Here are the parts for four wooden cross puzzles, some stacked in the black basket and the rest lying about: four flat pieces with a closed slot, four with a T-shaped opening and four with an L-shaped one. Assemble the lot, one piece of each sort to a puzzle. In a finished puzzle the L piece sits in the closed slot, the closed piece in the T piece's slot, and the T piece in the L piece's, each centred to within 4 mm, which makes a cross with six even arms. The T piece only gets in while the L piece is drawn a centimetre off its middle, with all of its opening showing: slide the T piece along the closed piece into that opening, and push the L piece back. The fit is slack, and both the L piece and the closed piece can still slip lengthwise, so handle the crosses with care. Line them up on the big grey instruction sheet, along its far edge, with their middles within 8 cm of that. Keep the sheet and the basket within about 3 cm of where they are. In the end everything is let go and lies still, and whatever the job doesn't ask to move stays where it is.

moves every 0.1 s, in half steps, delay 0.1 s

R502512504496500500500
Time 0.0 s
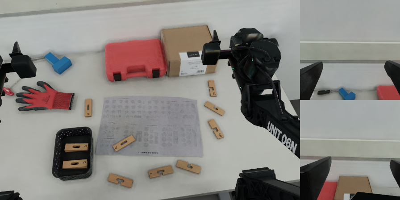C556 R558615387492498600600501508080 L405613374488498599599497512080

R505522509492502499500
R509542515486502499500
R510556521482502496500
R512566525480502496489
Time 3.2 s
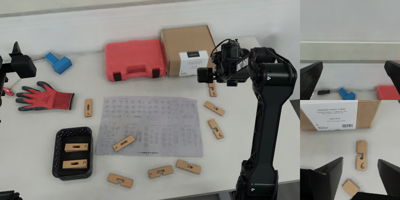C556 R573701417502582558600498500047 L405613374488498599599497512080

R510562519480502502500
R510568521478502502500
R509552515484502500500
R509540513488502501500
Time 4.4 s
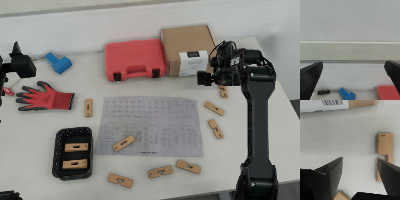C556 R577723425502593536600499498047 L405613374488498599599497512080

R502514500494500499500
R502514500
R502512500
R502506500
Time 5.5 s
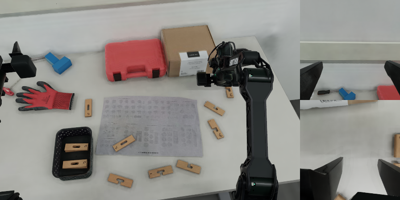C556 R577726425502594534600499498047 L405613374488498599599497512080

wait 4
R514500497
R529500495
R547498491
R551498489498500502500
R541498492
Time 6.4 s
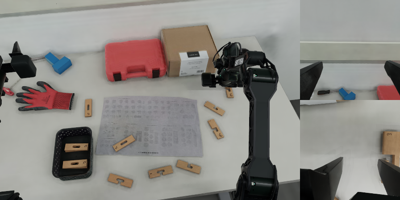C556 R584726424502594533600499498047 L405613374488498599599497512080

R533498495
R529500495
R527498495
R524498496
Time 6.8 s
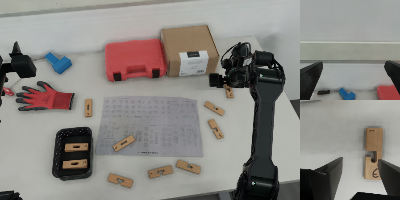C556 R590725423501594533600500498047 L405613374488498599599497512080

R519500496
R512500497
R512500497
R512500497
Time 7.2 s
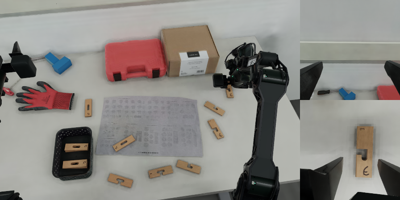C556 R594725422501594533600500498047 L405613374488498599599497512080

R510500499500498500500
R510500499
R506500499
hold
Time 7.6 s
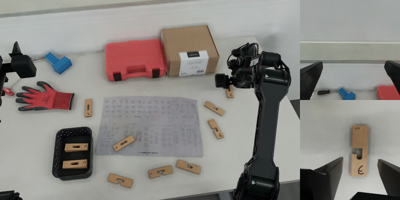C556 R596725422501594533600499498047 L405613374488498599599497512080

hold
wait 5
R502512500
R498526498
R500530502
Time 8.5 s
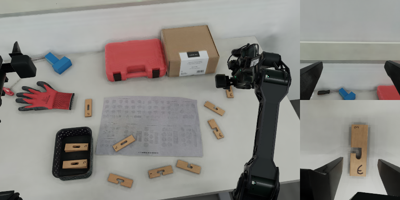C556 R596726421501595533600500498047 L405613374488498599599497512080

R500526502
R500520502
R500512502
R500512502
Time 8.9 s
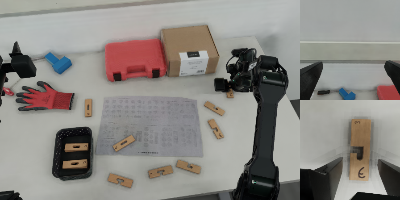C556 R596731421501595532600500498047 L405613374488498599599497512080

R500512502
R502512500
R500512502
R502512502
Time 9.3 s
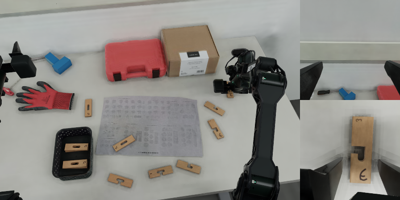C556 R596734421501595533600500499047 L405613374488498599599497512080

R500508502
R500504500502500500460
R500500500502500500460
R500502498500500500465
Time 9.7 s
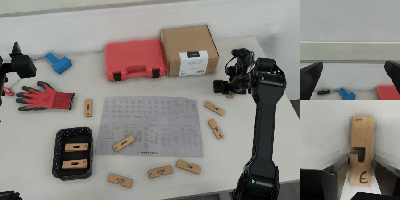C556 R596735422501594533600500499035 L405613374488498599599497512080

R502502498500500500473
R502500500500500500473
R500502500498500500473
hold
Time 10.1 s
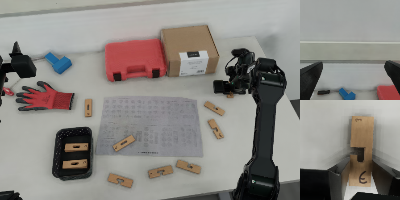C556 R596735422501594534600500499029 L405613374488498599599497512080

hold
hold
hold
R496478500 L503512506493502505500
R490456497 L507522511487504513500
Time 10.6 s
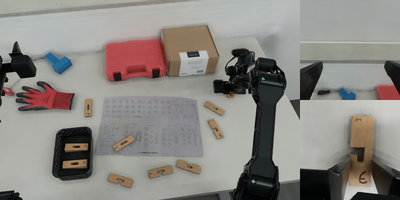C556 R596735422500594533600500499029 L405614374488498599599497512080

R469452491502492500490 L511532515482504518500
R445462484502486500490 L511534515482506518500
R434474479500484500490 L509534515482506518500
R430482481500484500490 L509534515482506518489
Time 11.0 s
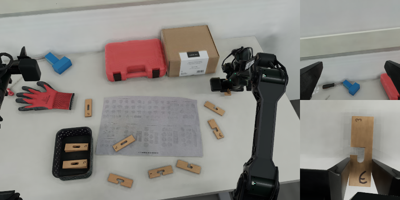C556 R591728420499594533600500503029 L407619377490507599599508509080

R430490481500484500490 L511532515482508518489
R428496479500484500490 L511532515482508516492
R453496485500490500490 L507522511489506511500
R451496487502490500490 L507524511489506511488
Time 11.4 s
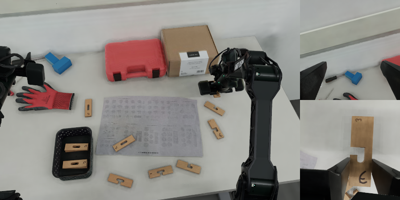C556 R575725415495594532599500516029 L409626380494520598598521501069

R441500482500488500490 L509526513484508515489
R428500479500484500490 L511530513482508516493
R451498487500488500490 L507522509489506511500
R453500485500488500490 L507524511489508511488
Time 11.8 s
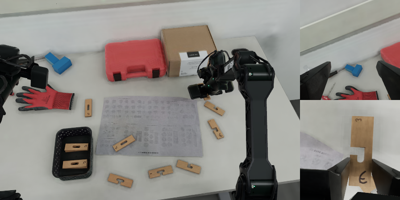C556 R564725412492594532597500525029 L410631382497529596595530494058

R441498484502486500490 L509526513487510513488
R428500479500484500490 L511532515484510517493
R451500487500490500490 L507524509489506511500
R453500487500490500490 L507524509489508511500
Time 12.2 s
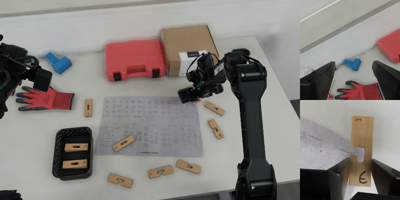C556 R552725409489594531594500534029 L412636384500537593592537485047

R441498484502488500490 L507526513487510513500
R426498479502484500490 L509532515484512517500
R451498485500488500490 L507522509489510511500
R453498487500488500490 L509522509489510509500
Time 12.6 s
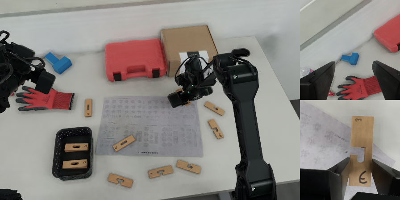C556 R542725405487594531591500541029 L413641387502544590587543477047

R441498486500488500490 L511528513487512511500
R426500481500484500490 L509532515484514515500
R449500487502488500490 L507522509489510511500
R455500487502490500490 L507522509489510509500
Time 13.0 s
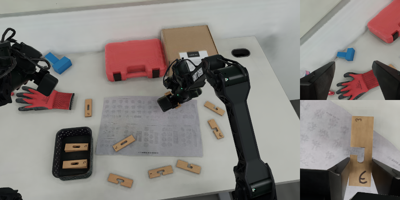C556 R529725402484594529586500550029 L414646389505553585581547465047

R443502482500488500490 L509530513487512511500
R426500479500484500490 L509532515485516513500
R449500485500488500490 L507522509489512509500
R451498487500490500490 L507522509491510509500
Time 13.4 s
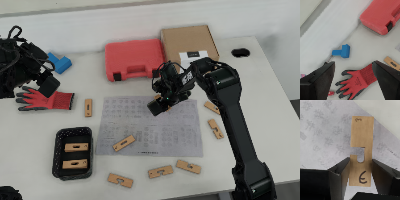C556 R518725398481594528582499558029 L416652391509561579574549454047

R441500484500488500490 L509528513489514511500
R428500479500484500490 L511532515485518513500
R451500485500488500490 L507522509489512509500
R453500487500490500490 L509524509489512507500
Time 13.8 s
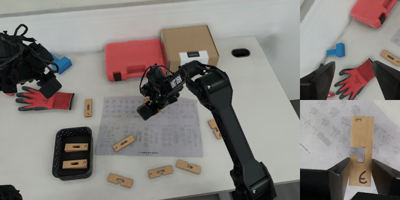C556 R507726395479594526576499565029 L418657393511568573565550443047

R439500484500486502490 L509528513489514509500
R426500481500484502490 L511532515487518511500
R449500485500490500490 L507522509491512507500
R451500487500490500490 L507522509489514507500
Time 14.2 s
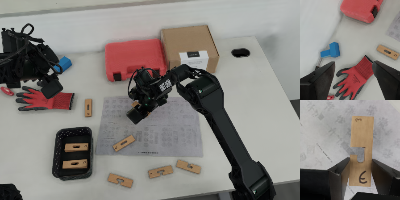C556 R496726391476594523570500572029 L419662396514574566557549434047

R441500484500486500490 L509528511487516507500
R428500479500484500490 L511532515487520509500
R449500485502490500490 L507522511491514507500
R453504487502490500490 L507522509491514507500
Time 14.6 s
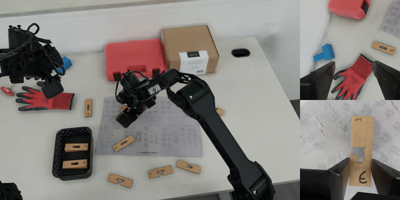C556 R486726389475594521564500577029 L420667398517579559548546425047

R441506484500486500490 L511528511487516505500
R434506481500484500490 L511532513487518505500
R449504485500488500490 L509524509491514505500
R465512490500492500490 L507518509493512505500
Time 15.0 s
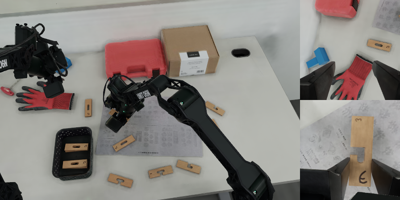C556 R473728385473594519556499583029 L422673400520584550537541416047

R473518493 L505518509494512503500
R475518493500496502490 L505516507494510503500
R480516494500496502490 L504514504494508501500
R484512496500496500490 L504510504496508502500
